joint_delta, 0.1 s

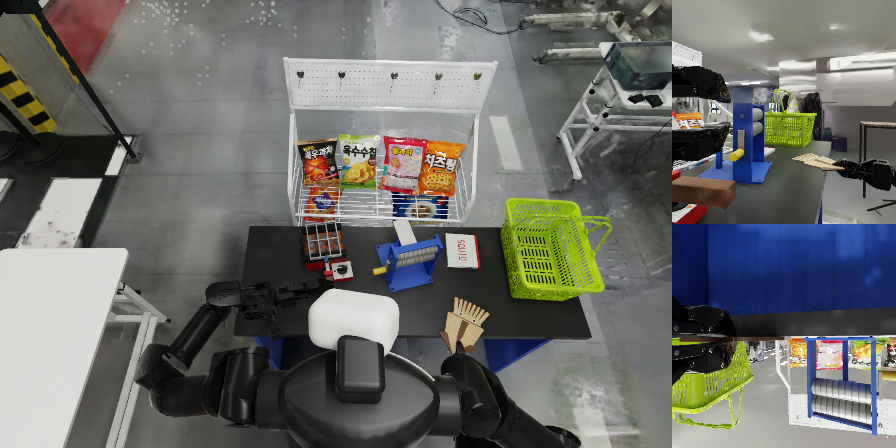R joints 33 -50 43 -100 24 36 -74, 236 -360 2, 99 -11 0, 0 0 100, 5. L joints -4 57 -23 -101 -51 -52 17, 353 71 198, 26 -97 0, 0 0 -100, 24. Camera -124 31 1322, 53 2 -85, 3 -100 -1

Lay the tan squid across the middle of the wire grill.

R512492495480498508499495 L500500500500500500500501
